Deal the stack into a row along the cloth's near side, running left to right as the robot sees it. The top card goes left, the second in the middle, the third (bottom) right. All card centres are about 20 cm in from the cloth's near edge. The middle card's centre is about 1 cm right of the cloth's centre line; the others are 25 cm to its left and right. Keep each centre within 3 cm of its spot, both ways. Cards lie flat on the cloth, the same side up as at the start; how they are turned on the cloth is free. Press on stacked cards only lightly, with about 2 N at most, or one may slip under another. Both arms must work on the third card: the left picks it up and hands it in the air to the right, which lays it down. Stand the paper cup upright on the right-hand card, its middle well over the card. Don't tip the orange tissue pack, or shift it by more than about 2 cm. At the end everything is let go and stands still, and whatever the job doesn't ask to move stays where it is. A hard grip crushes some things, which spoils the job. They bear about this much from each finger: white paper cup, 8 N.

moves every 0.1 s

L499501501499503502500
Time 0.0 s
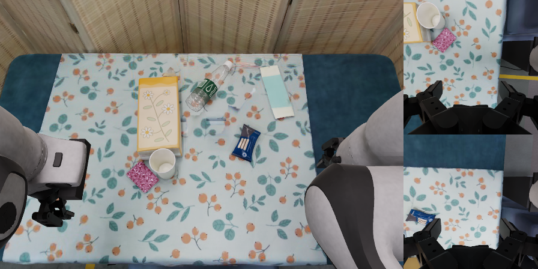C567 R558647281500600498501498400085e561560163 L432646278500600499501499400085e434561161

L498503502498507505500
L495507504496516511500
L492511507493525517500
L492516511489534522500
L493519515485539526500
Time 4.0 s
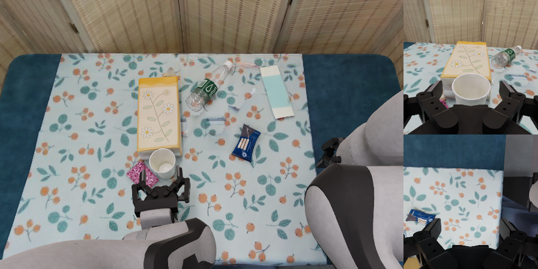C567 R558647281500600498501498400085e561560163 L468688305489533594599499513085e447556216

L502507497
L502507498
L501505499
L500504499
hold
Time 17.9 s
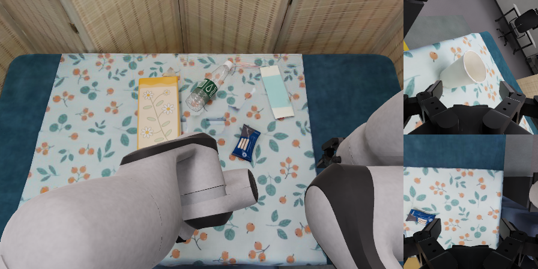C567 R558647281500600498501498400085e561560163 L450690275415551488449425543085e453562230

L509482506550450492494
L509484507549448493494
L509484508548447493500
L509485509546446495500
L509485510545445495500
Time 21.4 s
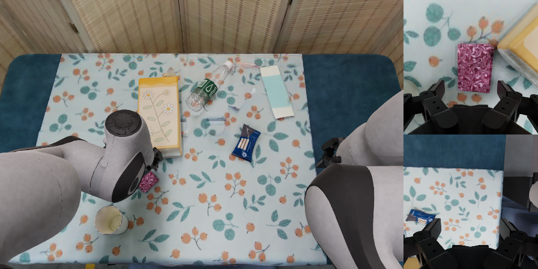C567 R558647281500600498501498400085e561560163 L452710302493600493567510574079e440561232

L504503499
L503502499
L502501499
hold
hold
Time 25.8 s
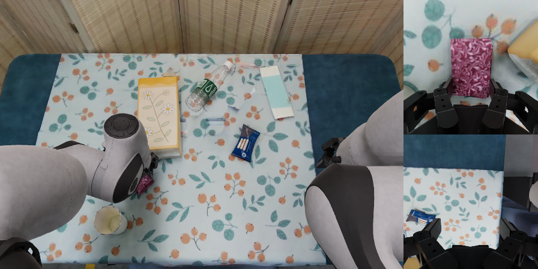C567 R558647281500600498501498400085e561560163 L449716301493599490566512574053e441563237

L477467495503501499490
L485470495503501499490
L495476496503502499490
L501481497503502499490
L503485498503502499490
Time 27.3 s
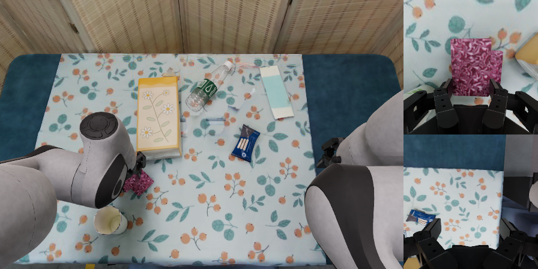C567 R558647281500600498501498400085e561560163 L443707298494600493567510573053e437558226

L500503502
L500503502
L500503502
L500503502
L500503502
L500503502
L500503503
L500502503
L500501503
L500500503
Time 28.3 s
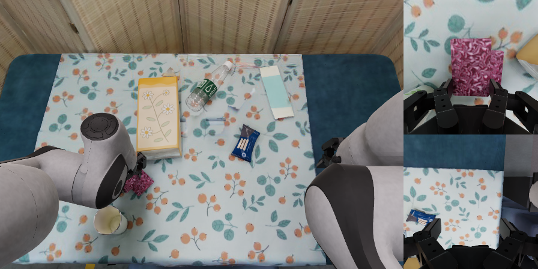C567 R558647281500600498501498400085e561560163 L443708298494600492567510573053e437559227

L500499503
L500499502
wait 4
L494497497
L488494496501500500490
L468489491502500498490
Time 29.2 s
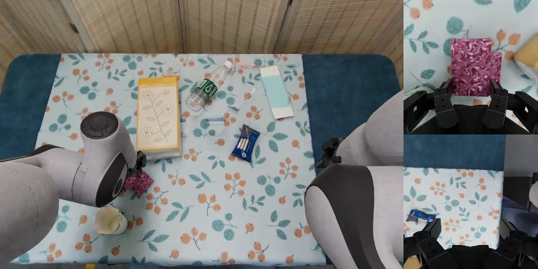C567 R558647281500600498501498400085e561560163 L443707299494600493567509574053e437559227

L450483486503500497490
L434493480505501496490
L428503475507501495490
L441516474506501496490
L456526476505500497490
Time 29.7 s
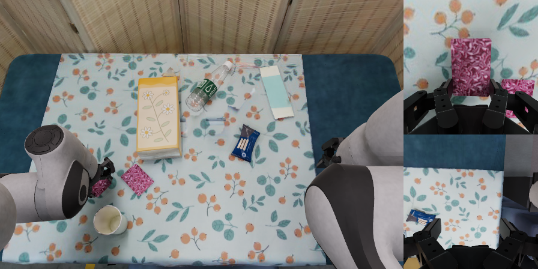C567 R558647281500600498501498400085e561560163 L422709295499600497567503574053e432558225

L476526483503501498490
L489525490
L496521495
L500517498
L501510500
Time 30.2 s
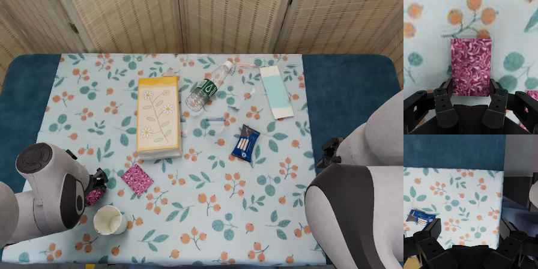C567 R558647281500600498501498400085e561560163 L415717291500600498567501574053e429561231

L501504501
hold
hold
hold
hold
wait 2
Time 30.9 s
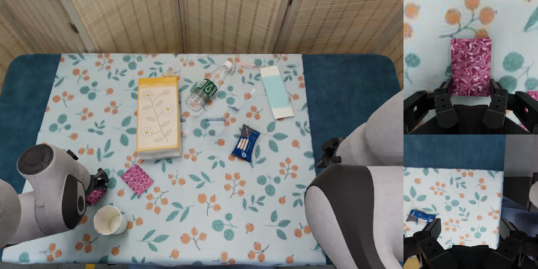C567 R558647281500600498501498400085e561560163 L416718291500600499568500573053e429561232

hold
hold
hold
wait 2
L500501499500500500516
L500500499501500500516
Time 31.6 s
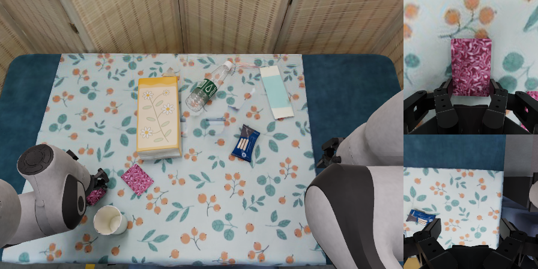C567 R558647281500600498501498400085e561560163 L416718291500600500568500573053e429561232

L500500499501500500516
L500500499500500500511
L500500498
L500500498
L500500498
L500500498
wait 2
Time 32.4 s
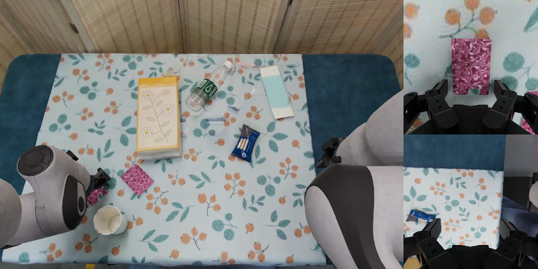C567 R558647281500600498501498400085e561560163 L415718291500600500568500573069e429561232

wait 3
L501493500
L502487500
L515474504500500500510
L528461508500500500510
L551457515502500499510
L569459521503500498500
L574471522504501498500
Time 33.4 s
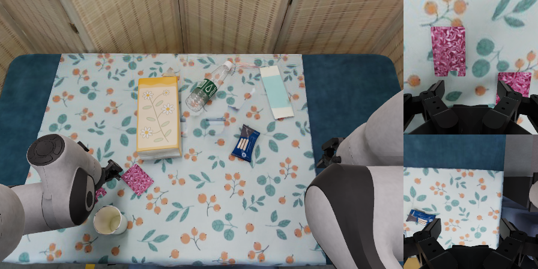C567 R558647281500600498501498400085e561560163 L428709295502600502569497572079e433558225

L571484520504500497500
L555499515502499498500
L540509512
L523515510
L512518509
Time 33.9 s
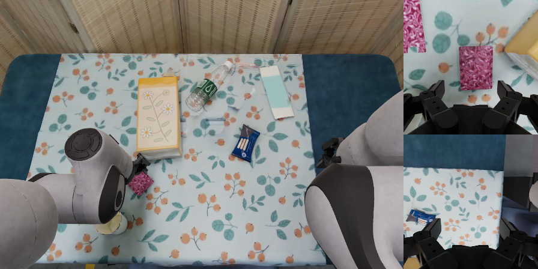C567 R558647281500600498501498400085e561560163 L446708299504600504571494570079e437558225

L506515508
L505510508500497499500
L505505508501497499500
L505501509
L505500508
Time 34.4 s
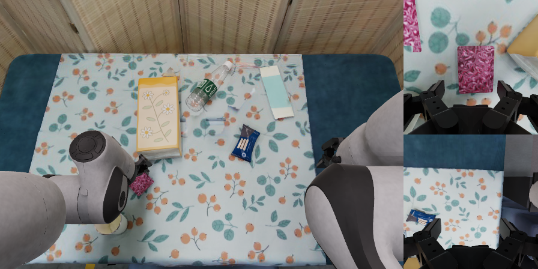C567 R558647281500600498501498400085e561560163 L446711299504600504570494571079e438559229

L504500507
L504500506
L503501504
L502502502
L502502501
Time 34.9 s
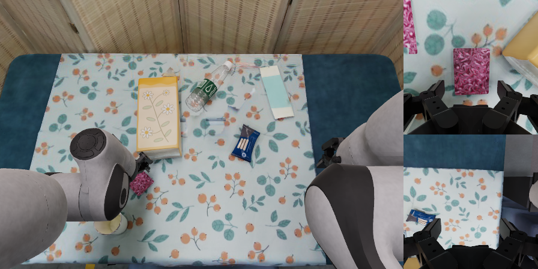C567 R558647281500600498501498400085e561560163 L447711301505600505569493572079e438560229

hold
hold
hold
hold
hold
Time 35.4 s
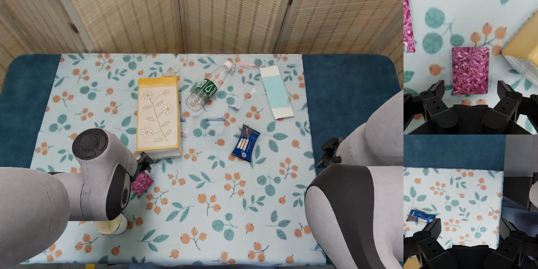C567 R558647281500600498501498400085e561560163 L448712301505600505569493572079e438560230

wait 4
L499506500e501503506
L499519501e505510519
L499527501e507514526
L499525500e506513525
L499520500
L498511502
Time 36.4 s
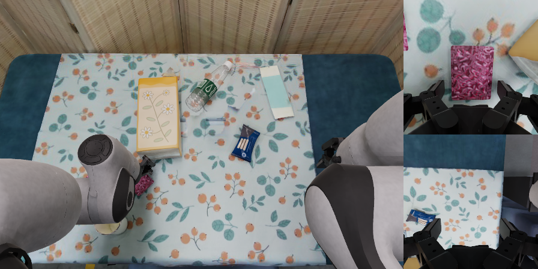C567 R558647281500600498501498400085e561560163 L448718301505600505567493574079e439563235

L498504503
L498501503
L497500502
L497500501
hold
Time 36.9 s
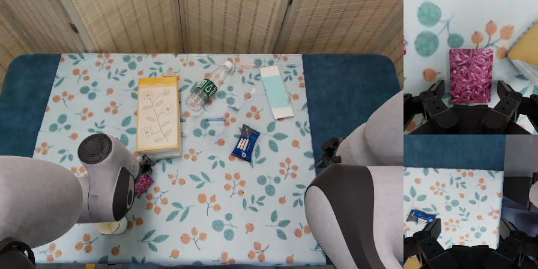C567 R558647281500600498501498400085e561560163 L447718302505600505568493573079e439563236

hold
hold
hold
hold
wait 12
L500500500500500500473
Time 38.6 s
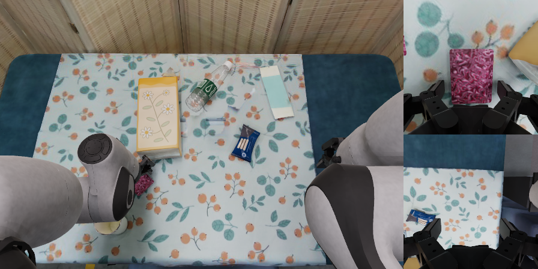C567 R558647281500600498501498400085e561560163 L447718302505600505569493572079e439563236

L500500500500500500473
L500500500500500500473
L501501500500500500487
L502502500
L501502498
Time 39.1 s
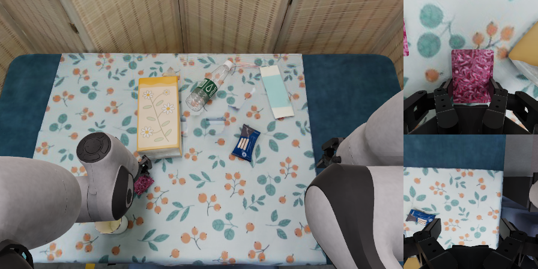C567 R558647281500600498501498400085e561560163 L447717302505600505569493572052e439563236

L501502498
L501501499
L501501499
L501501499
L501501499
L501501499
L501497499
L501492499
L505482498500500500483
L508473496500500500483
L515468494500500500483
L520465492
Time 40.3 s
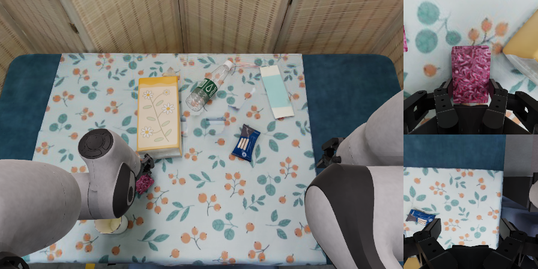C567 R558647281500600498501498400085e561560163 L450714302505600503569494572052e440562233

L518469491
L513475490
L504483490
L497488490
L494491490
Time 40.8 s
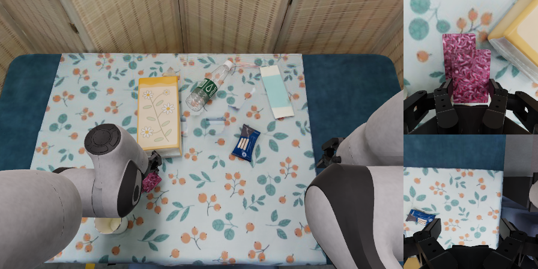C567 R558647281500600498501498400085e561560163 L456709302507600504569493572052e441559228

L494492491
L494491492
L494491492
L495491493
L497493494
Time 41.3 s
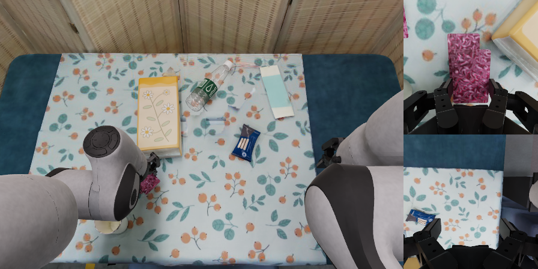C567 R558647281500600498501498400085e561560163 L454708300505600504569494572052e440558226

L498495496
L499498499
hold
L500503502
L500503502
L500503502
L500503502
L500503502
L500503502
L500503502
L500503502
L507504500
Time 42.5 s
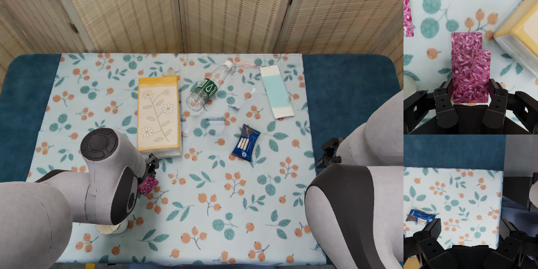C567 R558647281500600498501498400085e561560163 L454706299505600504569494572052e440557224

L514505497499500502490
L534509491498500503490
L553512485497500504490
L562518482497501503490
L562522483497501502490
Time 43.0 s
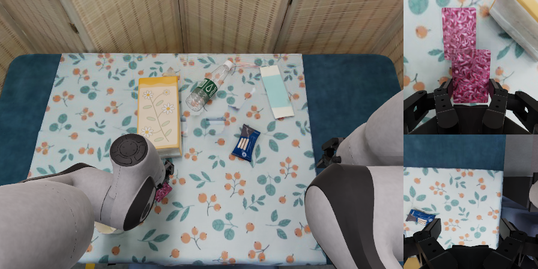C567 R558647281500600498501498400085e561560163 L466710294500600501569499573052e443559226

L546524489
L529523495
L515520502
L508517504
L506511505
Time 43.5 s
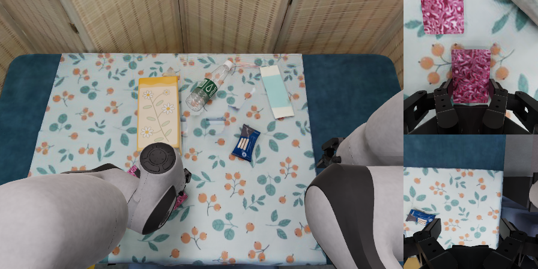C567 R558647281500600498501498400085e561560163 L475717291499600499569501572052e449562232

L506506505
L506502505
L500500500500500500490
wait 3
L500500500500500500517
L500500500500500500517
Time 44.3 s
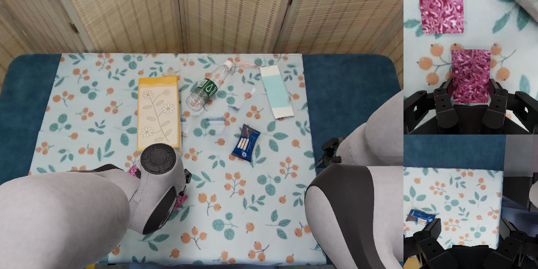C567 R558647281500600498501498400085e561560163 L475718291499600499569502572053e449563233

L500500500500500500517
L500500500500500500511
hold
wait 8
L499492501500500500510
L497485502500500500510
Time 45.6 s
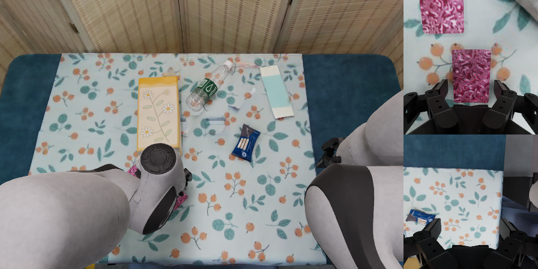C567 R558647281500600498501498400085e561560163 L475718291499600498569502572069e449563233

L480474509500500500510
L463464517
L449465523502500499500
L442470526503500498500
L451483519502500498500
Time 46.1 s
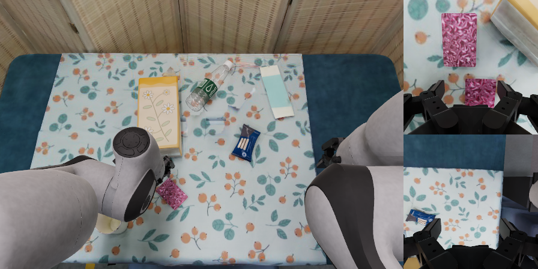C567 R558647281500600498501498400085e561560163 L459711298498600499567502574079e443560229

L464495511
L481503503
L493508499
L500508498
L503506498
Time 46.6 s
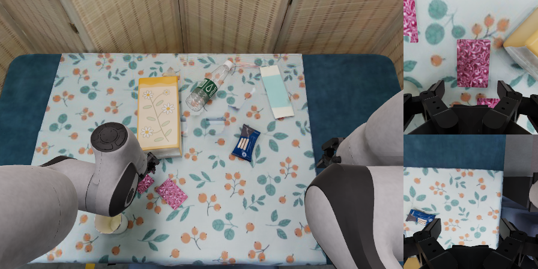C567 R558647281500600498501498400085e561560163 L451711300498600499567502574079e440560230

L504504500
L504501501502501497500
L504500502502501497500
L504500501502501498500
L503501499
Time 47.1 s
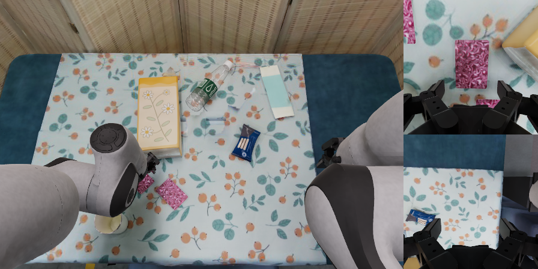C567 R558647281500600498501498400085e561560163 L451712300499600500568501574079e440560230

L503501498
L503501498
L503500498
L503500499
hold
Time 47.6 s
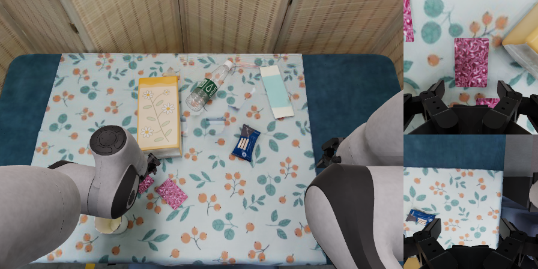C567 R558647281500600498501498400085e561560163 L451712300500600500568500573079e441560230

hold
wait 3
L499507501e501503507
L499520501e503510519
L499527500e504514526
L499525499e504513523
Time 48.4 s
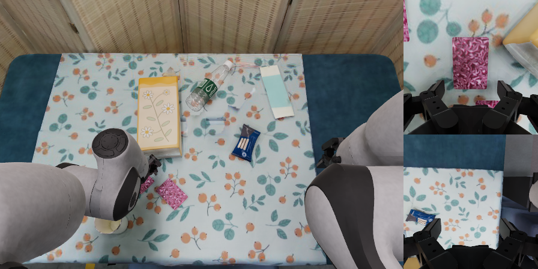C567 R558647281500600498501498400085e561560163 L452716300500600501568499573079e441562233

L499518500
L500509502
L501501504
L501498506
L502498506
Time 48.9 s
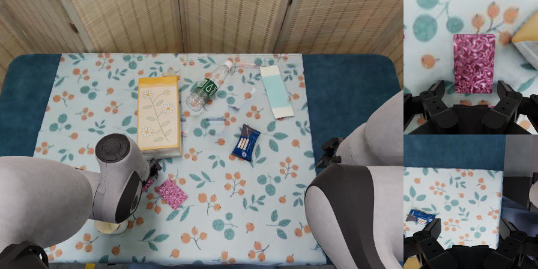C567 R558647281500600498501498400085e561560163 L451719299499600501568500573079e442564237

L501498505
L501499503
hold
hold
L500501498
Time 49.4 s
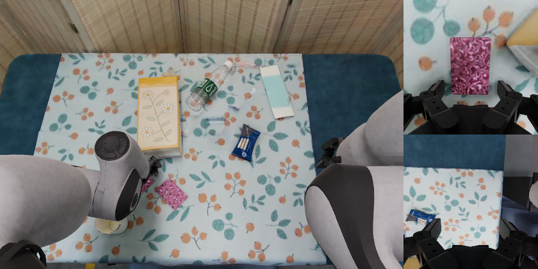C567 R558647281500600498501498400085e561560163 L452719300500600501568499573079e442564237

hold
hold
L500500500499500500473
L500500500499500500473
L500500501500500500473
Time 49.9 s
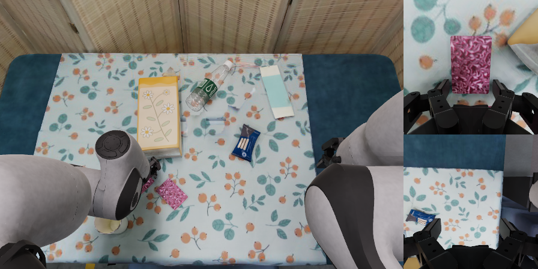C567 R558647281500600498501498400085e561560163 L452718300500600500568500574059e441564237

L499501500500500500487
L499504499
L499504498
L499504499
L499504499
L499504499
L499504499
L499504499
L499498499
L499492499
L499481499500500500483
L499469499500500500483
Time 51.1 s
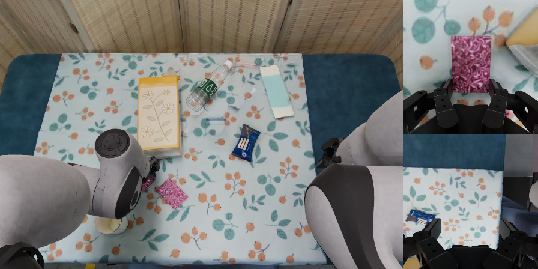C567 R558647281500600498501498400085e561560163 L452718300500600500568500574053e441563236

L499466499500500500483
L500463499
L500468499
L500474498
L499480497
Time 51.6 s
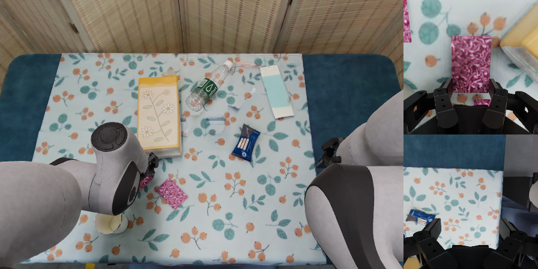C567 R558647281500600498501498400085e561560163 L452712301500600499568500574053e440561231

L499484496
L499485495
L499485495
L499486496
L499487497
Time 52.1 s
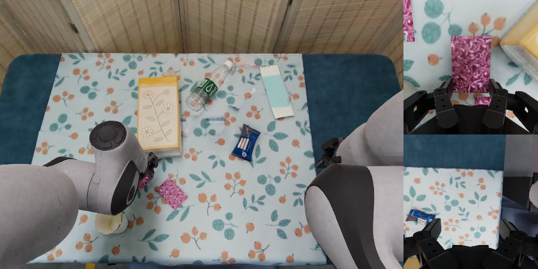C567 R558647281500600498501498400085e561560163 L452710300500600499568501574053e440560229

L499491497
L499496498
hold
L500503500
L500504502
